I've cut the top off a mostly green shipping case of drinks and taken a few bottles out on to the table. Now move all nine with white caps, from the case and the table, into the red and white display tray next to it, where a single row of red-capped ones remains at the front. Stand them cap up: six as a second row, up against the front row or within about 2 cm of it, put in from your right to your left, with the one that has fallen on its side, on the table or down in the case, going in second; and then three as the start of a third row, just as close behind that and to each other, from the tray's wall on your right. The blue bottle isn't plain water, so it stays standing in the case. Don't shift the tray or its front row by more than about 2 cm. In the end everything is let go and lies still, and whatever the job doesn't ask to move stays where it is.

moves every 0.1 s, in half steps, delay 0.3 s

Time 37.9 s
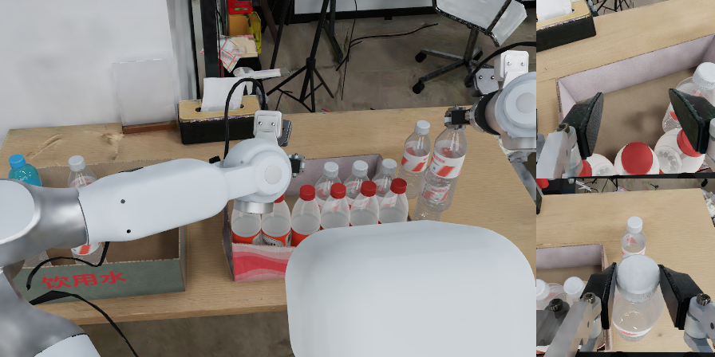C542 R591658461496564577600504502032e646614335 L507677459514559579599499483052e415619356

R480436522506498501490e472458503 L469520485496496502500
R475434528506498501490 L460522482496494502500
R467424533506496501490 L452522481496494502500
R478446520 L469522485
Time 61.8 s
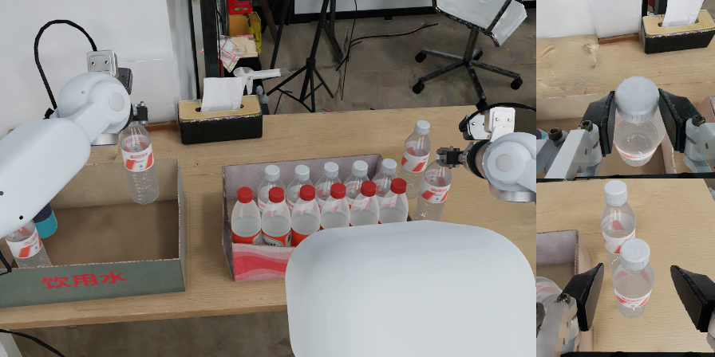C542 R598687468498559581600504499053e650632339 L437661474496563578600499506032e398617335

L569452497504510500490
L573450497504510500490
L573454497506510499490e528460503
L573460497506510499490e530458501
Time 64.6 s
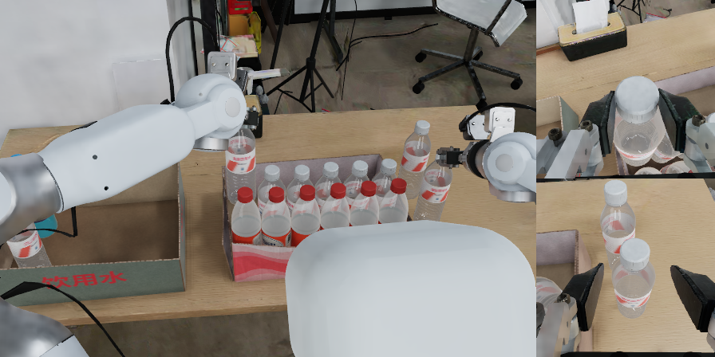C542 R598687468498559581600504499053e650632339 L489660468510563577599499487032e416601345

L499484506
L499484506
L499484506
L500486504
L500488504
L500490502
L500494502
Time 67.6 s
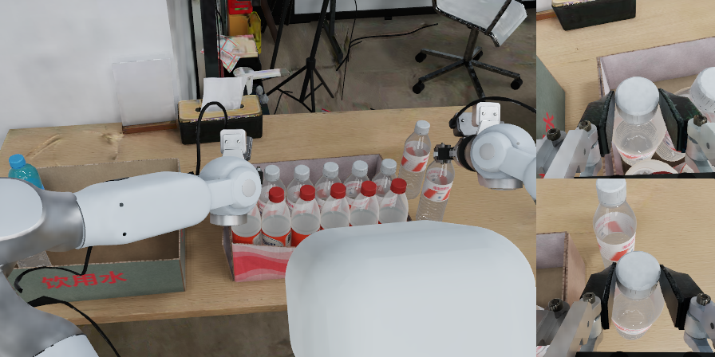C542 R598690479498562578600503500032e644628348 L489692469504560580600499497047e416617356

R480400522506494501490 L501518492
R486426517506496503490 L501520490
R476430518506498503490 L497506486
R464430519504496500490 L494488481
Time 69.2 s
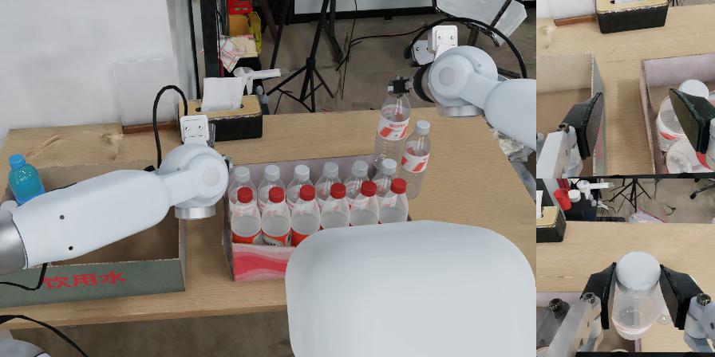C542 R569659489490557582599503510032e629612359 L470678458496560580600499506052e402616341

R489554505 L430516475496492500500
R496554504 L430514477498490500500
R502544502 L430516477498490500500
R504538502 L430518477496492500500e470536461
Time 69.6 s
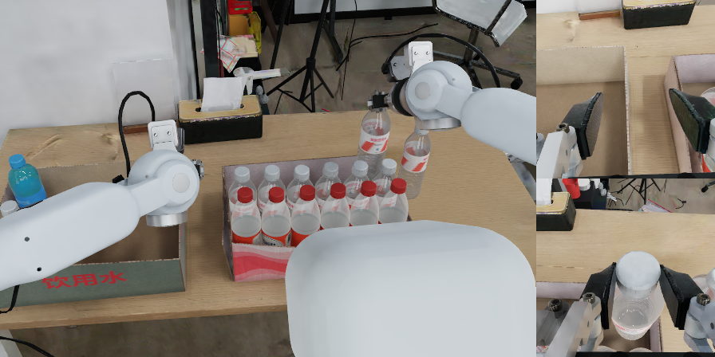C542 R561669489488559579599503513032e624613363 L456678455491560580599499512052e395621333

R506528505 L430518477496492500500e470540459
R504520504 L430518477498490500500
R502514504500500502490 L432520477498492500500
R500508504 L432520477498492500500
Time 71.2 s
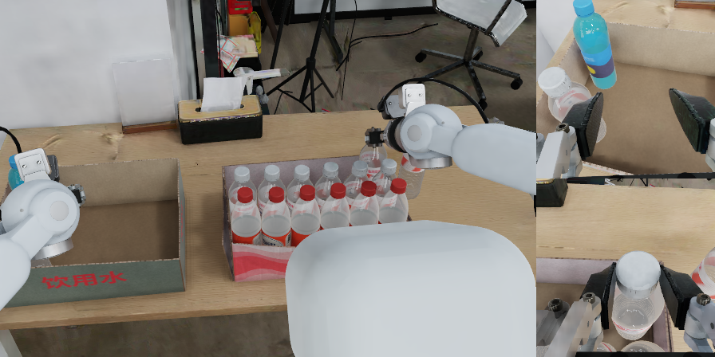C542 R562690489487561578599503514032e625619366 L398683441471560574593499538052e381640302

R497484506 L473512489
R497484506 L479512490
R497484506 L479512490
R497484506 L483512490
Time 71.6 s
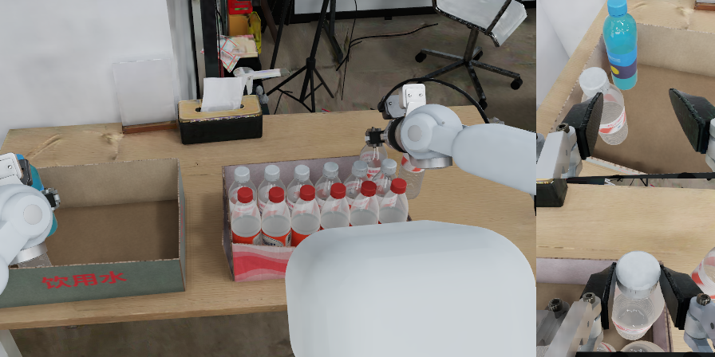C542 R562690489487561578599503514032e625619366 L389683439468560573591499540052e380643298

R497486506 L489512491
R500488504 L489512491
R500492504 L485510490
R500494502 L487510493
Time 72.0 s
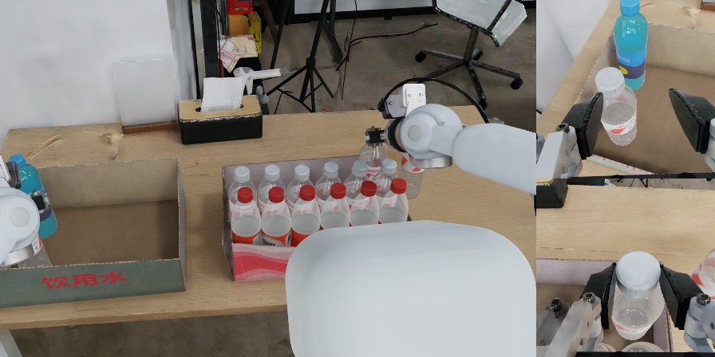C542 R562689489487561579599503514032e625619366 L386683438469560573592499540052e380644296

R500494502 L489510493
R500494502 L489510493
R500494502 L489510493
R500494502 L491508493
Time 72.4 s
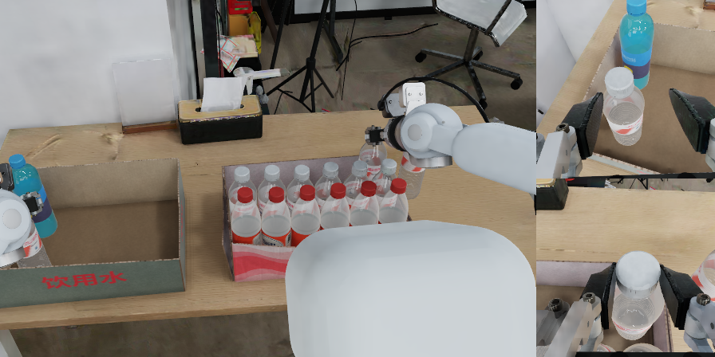C542 R562689489487560579599503514032e625619366 L383683437469560573592499540052e380645294

R500496502 L495508493
L500508496
L502510496
L502510496
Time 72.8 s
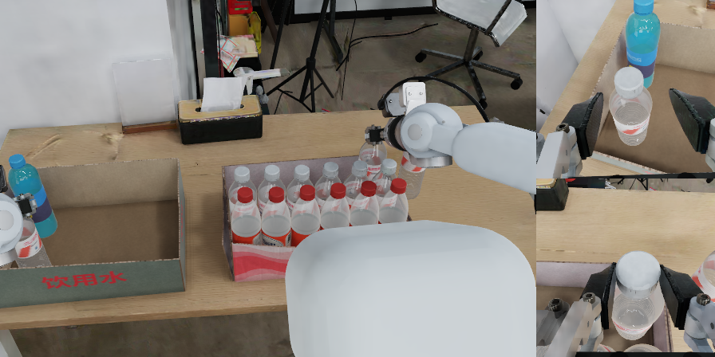C542 R562688490487560579599503514032e625619366 L380683437468560573591499540052e380646293

L502510496
L504510496
L504510496
L502508496
L502508496
L502508498
L504508498
L504508498
L504508498
R506512497 L497518510
R515524491 L490530523
R515536487 L483544534
R511544485 L480550540
R505536488 L483546534
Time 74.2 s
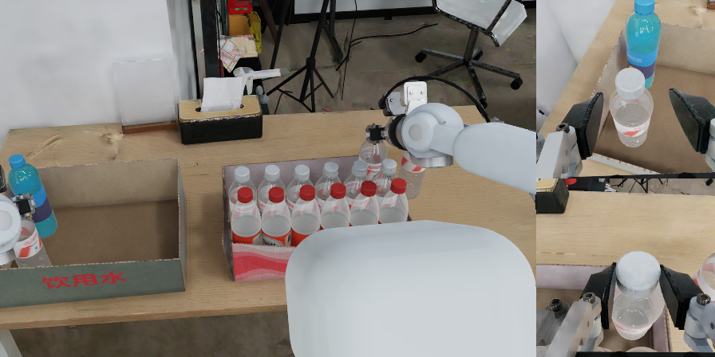C542 R563688490487559580599504514032e626620365 L380685438469560573592498540052e380645294

R503530492 L485538527
R499522494498498498522 L492524515498498500460
R498516496498498498522 L497516506498498500460
R498512496498500500519 L502508500498500500460
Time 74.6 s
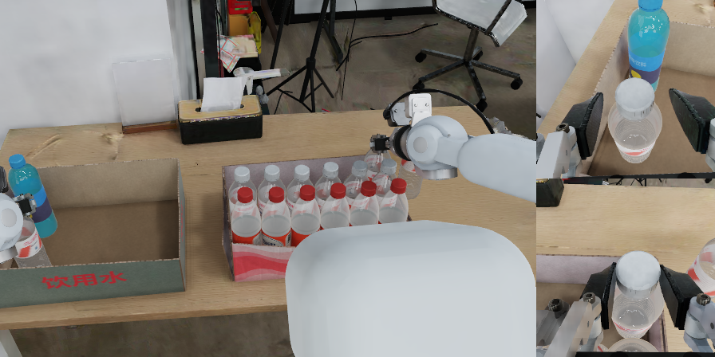C542 R565693489487559580599504513032e628621365 L376692445469560573592498540052e380643300

R501516492498500500506 L502508498498500500469
R505496486 L502508498498500500469
R510478479496502498500 L502508498498500500469
R533466487496506498500 L510486501
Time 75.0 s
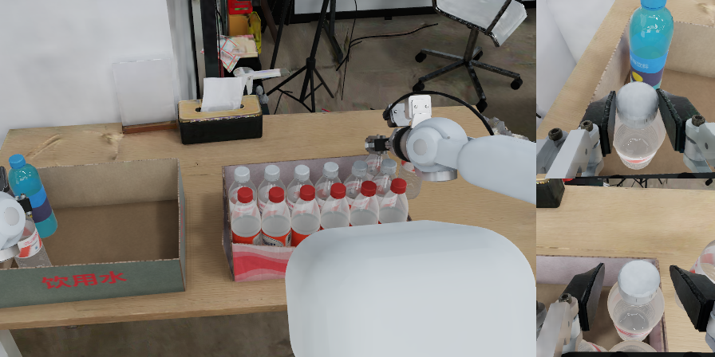C542 R565693489487558580599504514052e628621364 L375693447468560573591499541032e381642302

R551466495496508498500e524506478 L518464504
R560488504496508500500e524516484 L535446515
R551508509498506502500 L550430527
R548528507494504499500 L555426529506504501490
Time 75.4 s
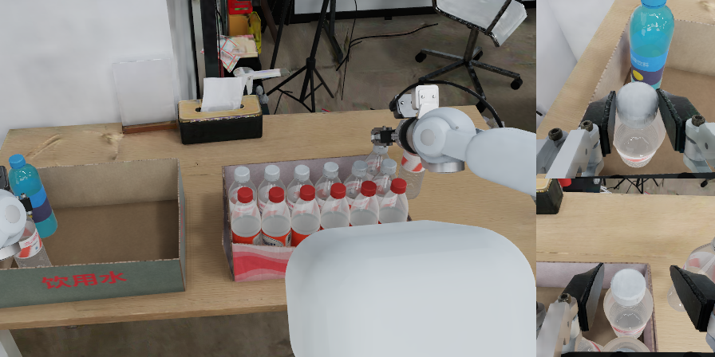C542 R571684488490558581599503510052e630620362 L376693446468563571591500542032e381641304

R546530506494504497500 L557434530504504500490
R547530511496506498500 L557438530
R530532503494504497500 L542454522
R526530501494502497500 L542454522506504503490
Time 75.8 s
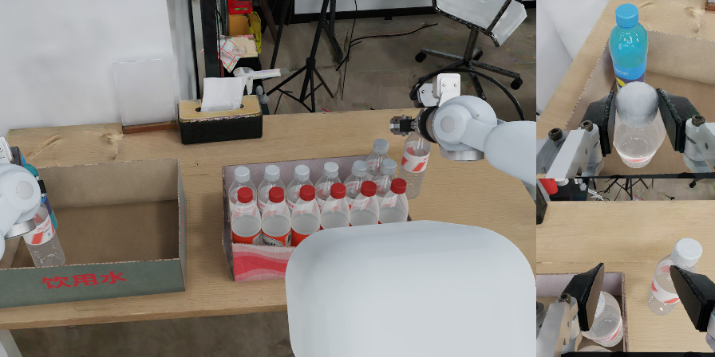C542 R580682491492557581600504507052e633622359 L385683450468563571591499541032e382637308

R526528503494502499500 L548452523
R530530503494504499500 L565444530504510500490
R526528501 L569442533504514500490
R518526498 L561446530504514500490
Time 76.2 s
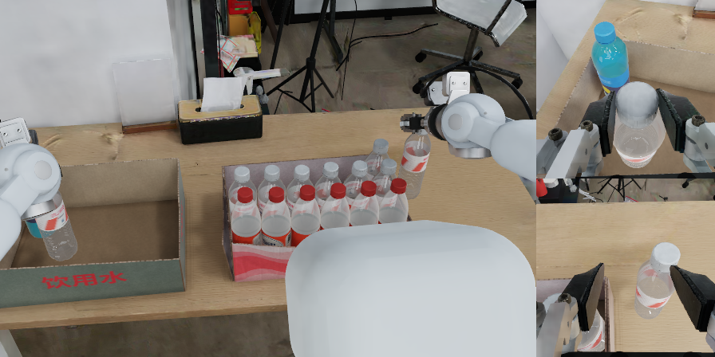C542 R585683493494558582600504505052e634623359 L392678453469563571591500541032e383634313

R518524496 L563448530504514500490e516464524
R517526496 L565448530504512500490e520462526
R517524496 L564448528504512500490
R515522495 L562452528502512500490
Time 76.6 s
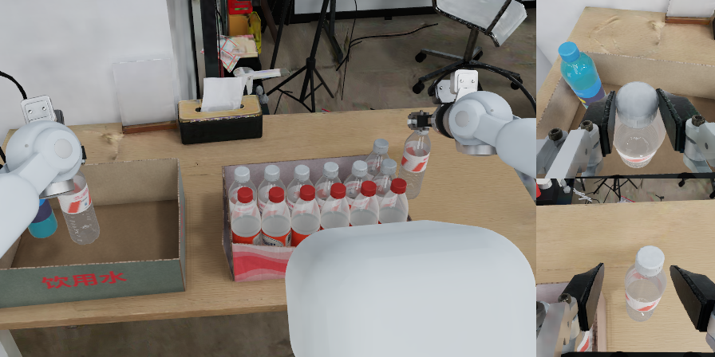C542 R589684495495558581600504503052e634623359 L407670459476563574595499531032e386629319

R517522496 L564452528504512500490
R511522495 L567450531504512500490
R505522492 L568454529504514500490
R501522492e494488501 L567456531504512500490
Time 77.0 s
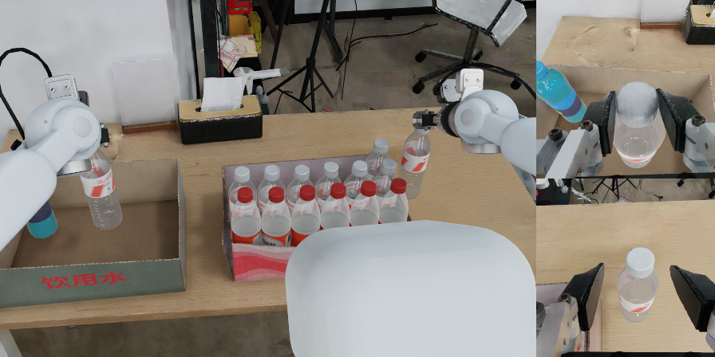C542 R591684495495558581600504503052e635623358 L417665463481563575597499524032e390624324

R501524492e494486501 L567458531504512500490e530460525
R499518492 L571462531504512500490e532458525
R499516492 L566464528504512500490
R499520492 L566470528504512500490
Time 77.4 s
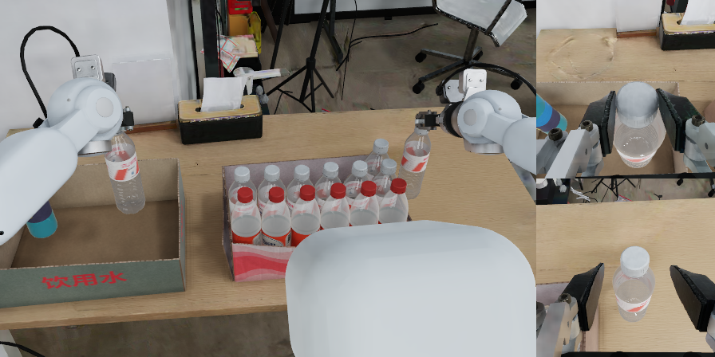C542 R593685495495558581600504503052e635623358 L431659468488563577599499516032e394619330

R497522492 L570476529506512501490
R497522492 L574482529506512501490
R497522492 L572484529506512501490e534476527
R497522492 L571486531506512499490e536474526
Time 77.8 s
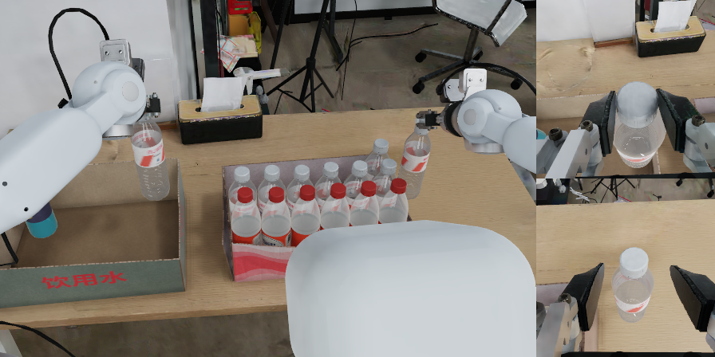C542 R593684496495558581600504503052e634622358 L444655473495562578600499507032e400614336

R497522492 L570486529506510501490
R497516494e494488501 L568488527506510501490
R498512496e492486501 L572494525506512501490
L572496525506512499490
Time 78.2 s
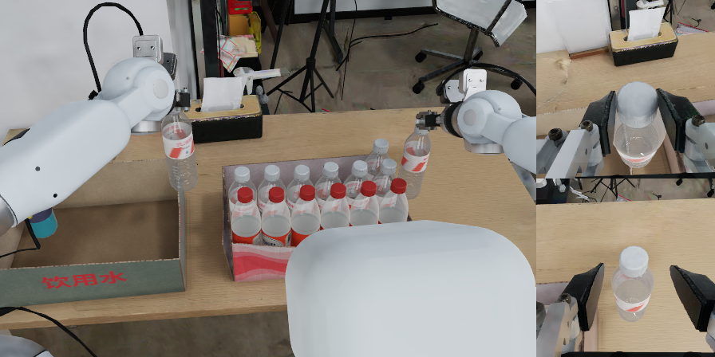C542 R593685495495559581600504503052e634621358 L460655478502560580600499498032e406610342

L574496525504512498490
L574496523504512500490
L574496521504512500490
L575498517504512498490
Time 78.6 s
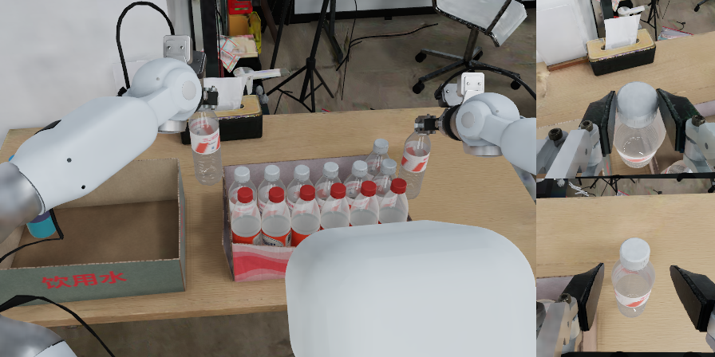C542 R593687495496560580600503503052e633620358 L472656482508558581600499491032e411610347

L575498517504512498490e538488524
L575500515502512498490e540488524
L571502513502512500490
L571504513502512500490
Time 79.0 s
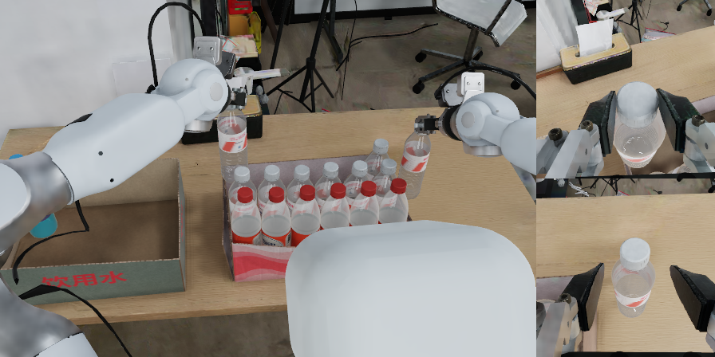C542 R593687495496560580600503503052e633620358 L488659486516558580598499481032e419610354

L573506511502512500490
Re494488499 L575506509502512498490
Re494488499 L575506509502512498490
L572510507500510500490
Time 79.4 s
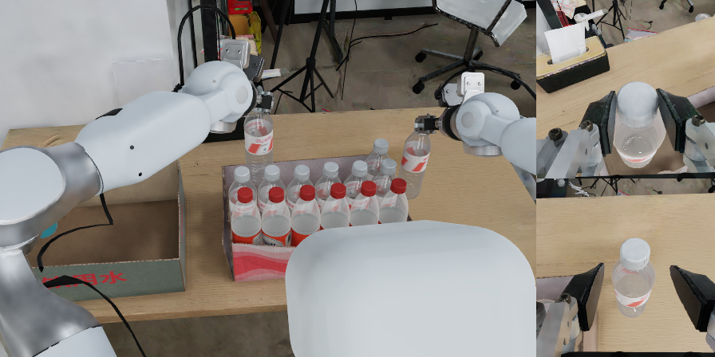C542 R593687495496560580600503503052e633620358 L500662487521558578597499474032e425609358

L572510507500508500490
L574512505
L574514505
L574518505
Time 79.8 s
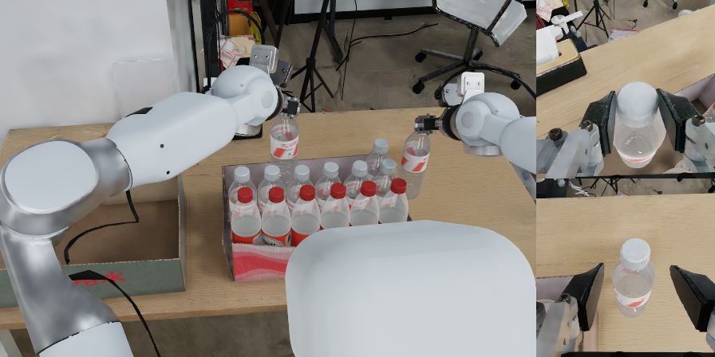C542 R593687495496560580600503503052e633618358 L514667488527559576594499467032e432611363

L572518505500502500490
L570520503
L568520505
L558520504500502498490
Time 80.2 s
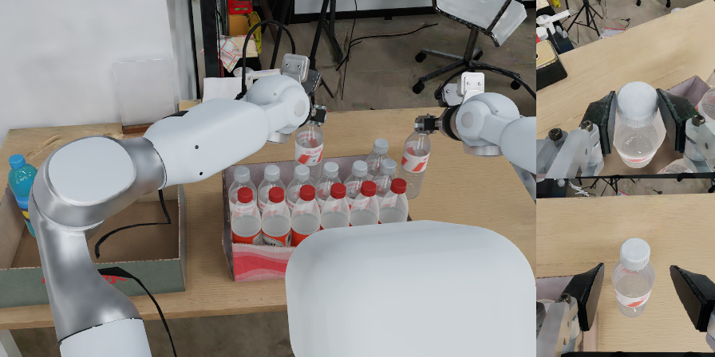C542 R593687495496560580600503503052e633618358 L528672488528560575594499466032e442613369

L548518503
L526504504e515522511
L522500504e509522511
Re494490499 L522504504500500498490
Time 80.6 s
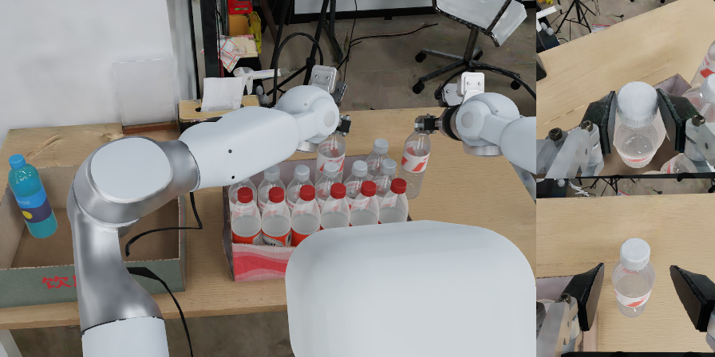C542 R593687495496560580600503503052e633618358 L540679488529561574593499464032e450617372

Re494488499 L516500504
L514500503
L514498505
L510496505
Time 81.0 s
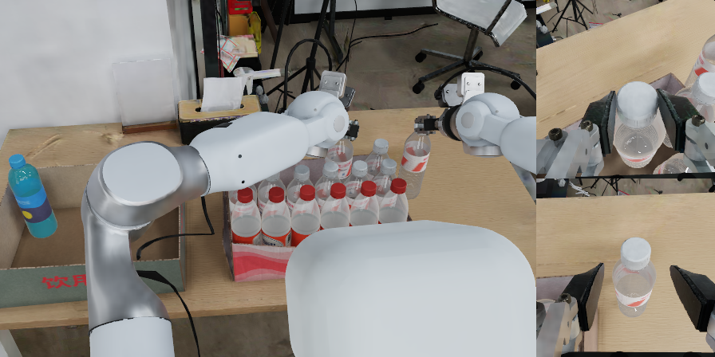C542 R593687495495560580600504503052e632618358 L544682488529561573593499464032e453620374

L510496503
L508498505e503516506
L508500505e501518506
L508502503
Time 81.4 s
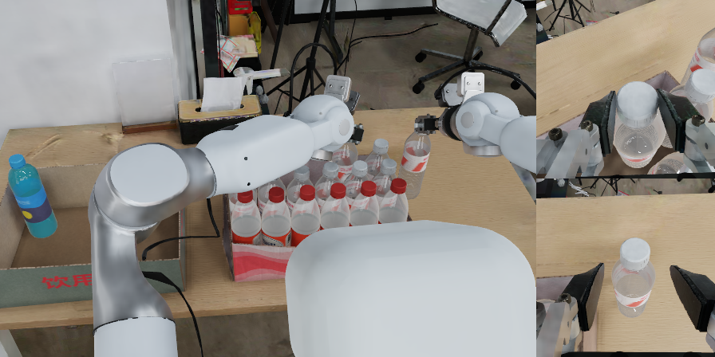C542 R593687495496560580600503503052e632617358 L546684488529562573593499464032e454622375

L504500504
L503500506
L503494506
L502490504
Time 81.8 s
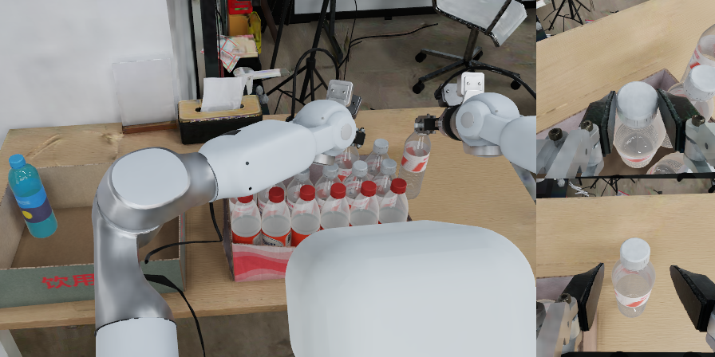C542 R593687495496560580600503503052e632617358 L547687488529562573593499464032e455624376

L499488506
L499488506
L499488506
L499488506
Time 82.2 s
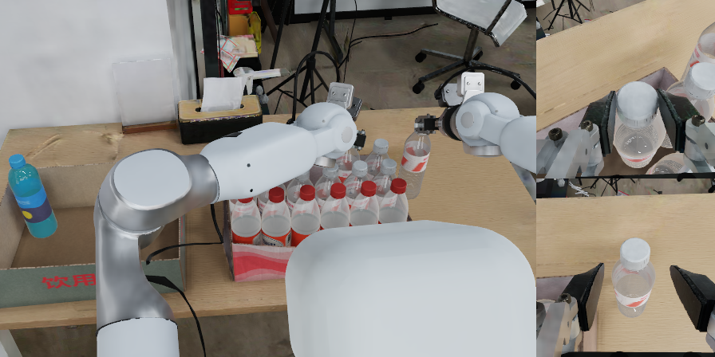C542 R593687495496560580600503503052e632617358 L547688488529562573593499464032e455625376

L499488506
L502490504
L502492502
L502492500
L502492500
L502494500
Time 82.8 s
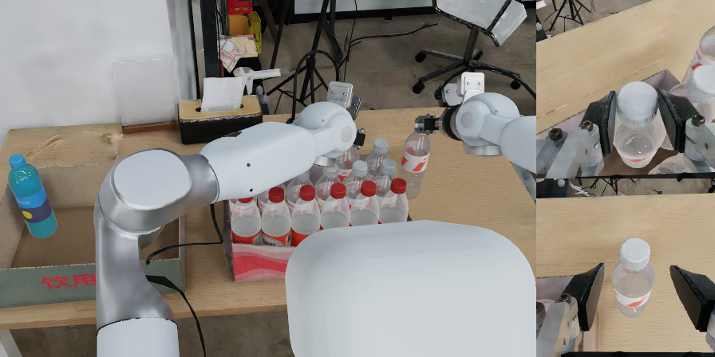C542 R593687495496560580600503503052e632617358 L547687489529561574593499464032e455625376

L502494500
L504494500
L502496500
L502496500
L502496500
L502496500
L502496500
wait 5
R501512512 L506510497
R499524526 L513520493
R504538541 L515530489
R505546549 L513534489
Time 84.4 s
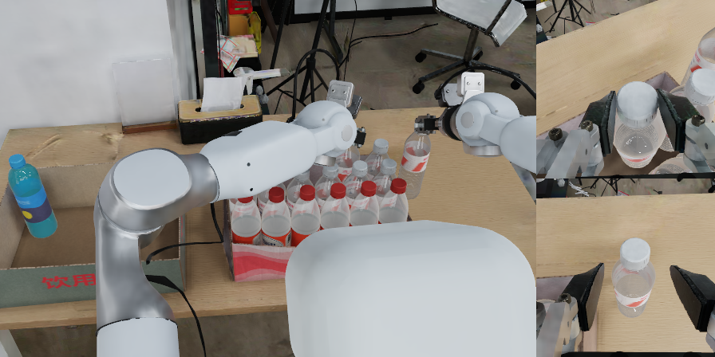C542 R592687495495560580600503503052e631617359 L547686489529561574593499464032e455625376

R506542543 L505530494e501528508
R505536535 L500528498e497530508
R504520520500502498460 L500520496498498500522
R503508510500502498460 L498512498498498500522
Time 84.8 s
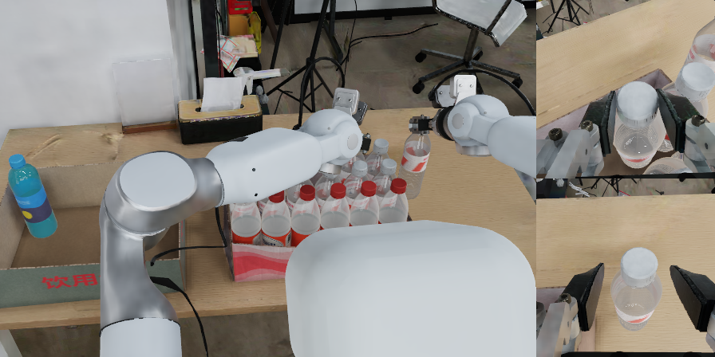C542 R592694503495560580600503504052e626620365 L550690488529560574593499464032e456627377

R504502504500500500460e504512502 L500506498498500500519
R504502502500500500469e506512501 L496516496498500502507
R506502501500502502469 L489500487
R504502500500502500469 L480482478
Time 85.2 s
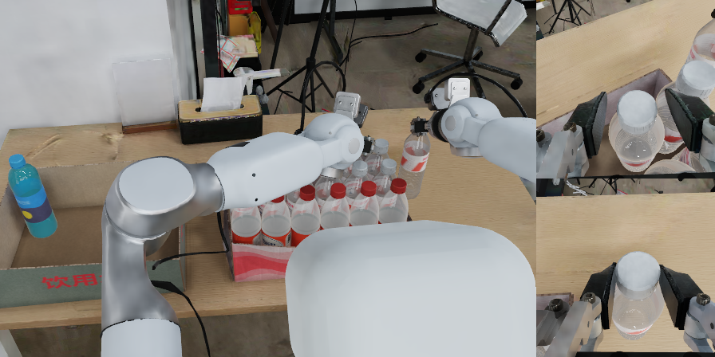C542 R592697506496560580600503503032e624622368 L551690488529559575594498465049e456629378

R502478504 L461468472496496502500
R499454506504502500490 L442468472496492502500e445492487
R490430519508500501490 L444482475496492502500e449500489
R481412532514500501490 L452496479496494500500
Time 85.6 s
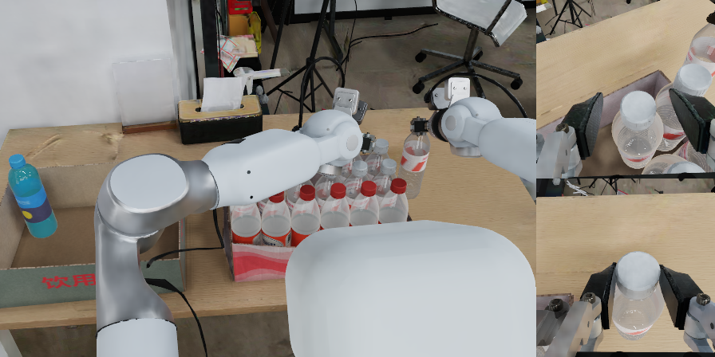C542 R592697506496560580600503503032e624622368 L549686486529559575594499465053e453627377

R476408536516500502490 L458504480496496502500
R486436525512502501490 L471506487
R480442524510500501490 L469508487498496502500
R467436527512496501490 L459510484496494502500
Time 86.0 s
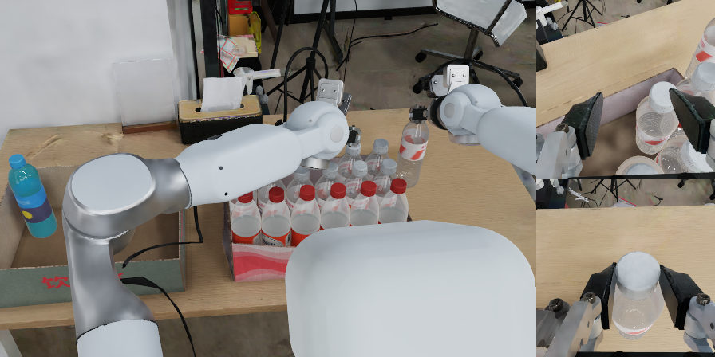C542 R590688509495557582600503504032e623620368 L539680483525560576595499470053e444625374

R453424532514494501490e485498511 L453508483496494502500
R467438525512496501490e489502507 L467508489
R466450517508498501490 L461510486498496502500
R458454514506496501490 L444512480496492502500
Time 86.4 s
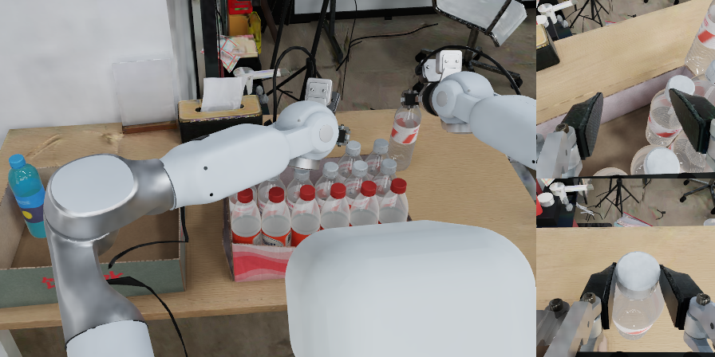C542 R582677513493552585600502507032e620618370 L531677481522560577597499474053e439624372

R461454512506496501490 L451514485496494502500
R455450508506496503490 L449514487496494502500
R449448505506496503490 L437514482496492502500
R438444500504494500490 L424514481496490502500
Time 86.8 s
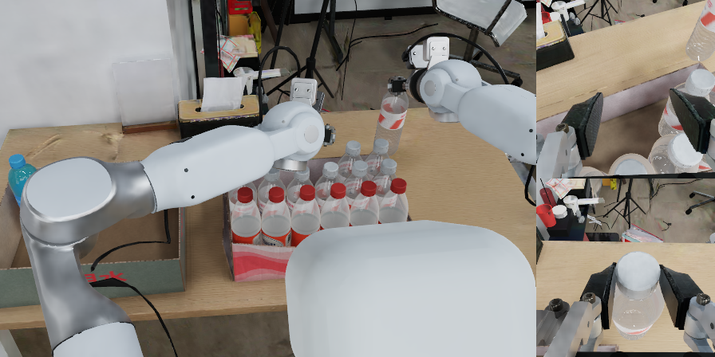C542 R574671516490549586599502510032e616617371 L523676479519559578597499478053e432623369

R432444495502492500490 L424514481496490502500
R434446492502494500490 L424516481496490502500
R437450490502494502490e483490504 L424516481496490502500e452516475
R435456482500494502490e484490502 L424518481496490502500e452518475
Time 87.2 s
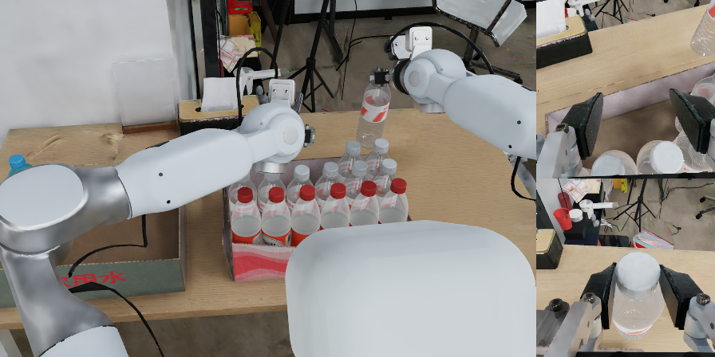C542 R564666515487550586599502514032e613615372 L513675477515560579598499483053e426622365

R434464476498494500490 L428518481496492502500
R435472470496494500490 L430516479496492502500
R435470468496494500490 L429514481496490502500
R437478462494494499490 L439514482496492502500
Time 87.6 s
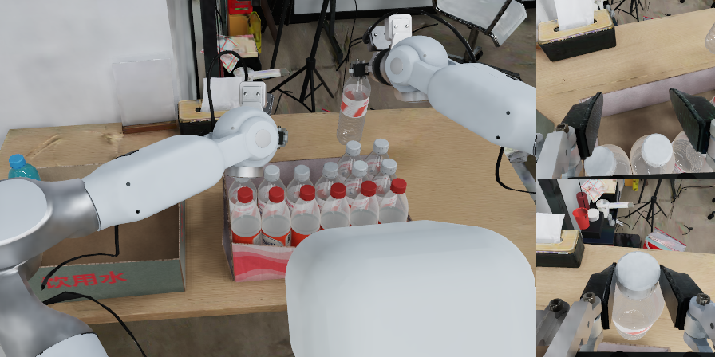C542 R552661511483552584598503518032e609613373 L499674475509560580599498490053e417623360

R440486458494494499490 L449516483496494502500
R448498457494494499490 L459516484496496502500
R454508455494494499490 L465516487
R468526459496494498490 L471516487
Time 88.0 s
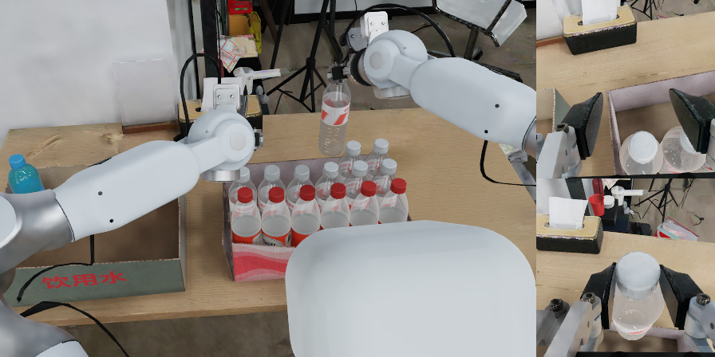C542 R540660503480557580598503522032e606610373 L487673473505559580600498495053e411624355

R475536463500494500490 L475516488
R491546471e515504495 L479518488
R504558478e516508498 L481518490
R508552485 L483518490
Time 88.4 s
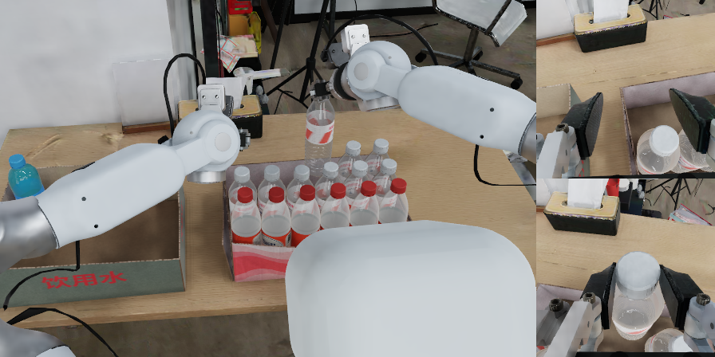C542 R530665494477561576596503527032e605609373 L481672471503560580600498497053e407624352

R507540491 L485518490
R508520499 L491520491
R508514501 L491520491
R506512503504500500490 L489518491
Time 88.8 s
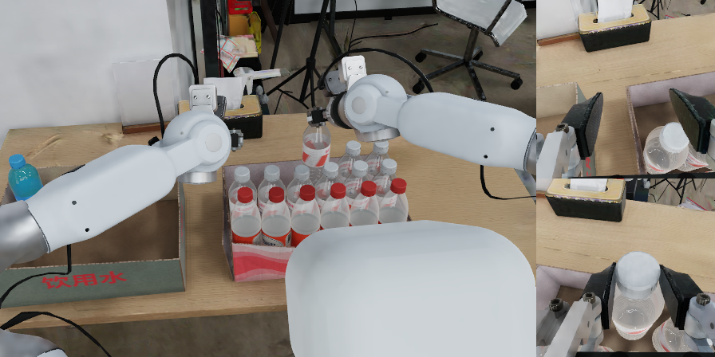C542 R530677489476561576596503527032e608611373 L478672470503560580600498497053e405625350

R506508503 L489518491e499488492
R504508502 L493518491e502486496
R502506504 L497518492
R504502504 L501520494
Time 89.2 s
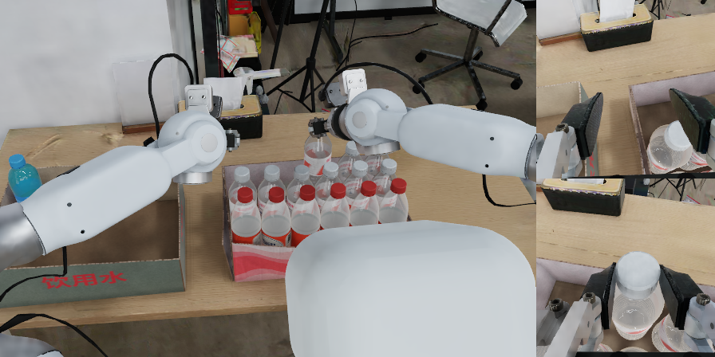C542 R531682488476561576596503528032e609613373 L476672470503560580600498497053e404624349

R504502504 L501522492
R503500506 L501522492
R504504504 L501522494
R504504504 L501522494
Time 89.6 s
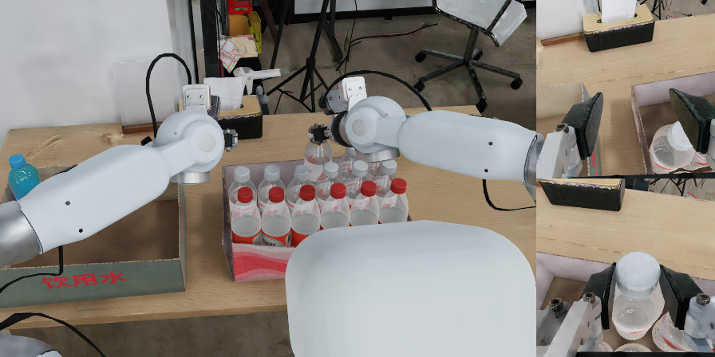C542 R531685488476561576596503528032e609614374 L475672470503559580600499497053e404623348

R503502506e510516503 L501522492e504488500
R501502506e510516503 L499520492e504486498
R502498504 L499518494
R502492504 L501520494
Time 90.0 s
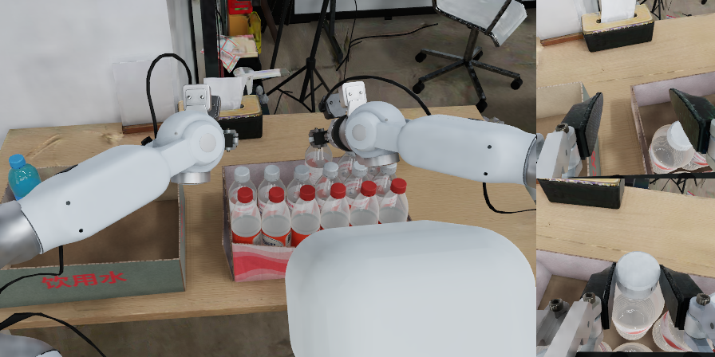C542 R531688488476561576596503528032e609615374 L475672470503559580600499497053e404622348

R503486508 L501522492
R503484508 L499522492
R501484508 L499520494
R501484508 L499520494
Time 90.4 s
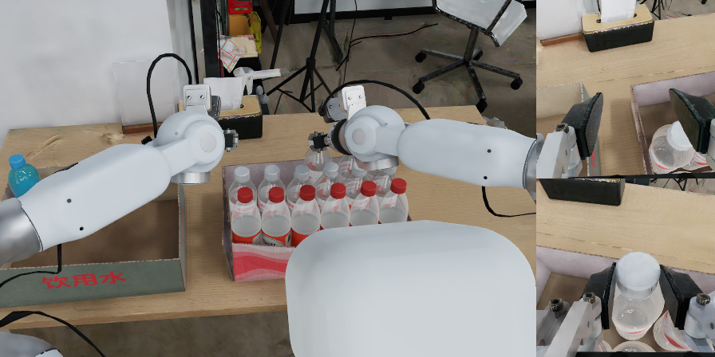C542 R531690487476561575596503528032e610617375 L475672470503559580600499497053e405621347

R503484508 L499520494
R503486508 L499520494
R503486508 L499520494
R503486508 L501516494
R503484508 L500512496
R503484508 L500508498
R501488506 L500506498
R503488506 L500506498
